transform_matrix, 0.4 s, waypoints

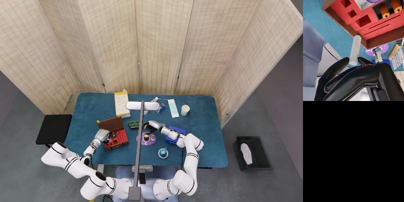R 421 1 166, -52 84 -14, 84 53 12, 37, tips -24 100 117, -42 129 139, -43 79 93, -54 79 74, -68 84 61. L 353 276 160, -10 -59 -80, 97 -23 5, 13, tips 28 98 113, 53 113 132, 49 78 87, 63 78 74, 72 83 55. Camera -123 -33 1402, 56 -2 -83, 0 -100 2
right matrix: -0.176 0.837 -0.518 0.421 0.060 0.535 0.843 0.001 0.982 0.117 -0.145 0.166; gripper: 0.037; thumb: -0.024 0.100 0.117; index: -0.042 0.129 0.139; middle: -0.043 0.079 0.093; ring: -0.054 0.079 0.074; little: -0.068 0.084 0.061
left matrix: 0.210 0.973 -0.098 0.353 0.777 -0.227 -0.587 0.276 -0.593 0.048 -0.804 0.160; gripper: 0.013; thumb: 0.028 0.098 0.113; index: 0.053 0.113 0.132; middle: 0.049 0.078 0.087; ring: 0.063 0.078 0.074; little: 0.072 0.083 0.055

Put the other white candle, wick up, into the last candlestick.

right matrix: -0.019 0.928 -0.372 0.401 -0.314 0.348 0.883 0.030 0.949 0.134 0.285 0.229; gripper: 0.034; thumb: -0.024 0.099 0.117
left matrix: 0.372 0.926 0.061 0.359 0.501 -0.145 -0.853 0.206 -0.781 0.348 -0.518 0.204; gripper: 0.000
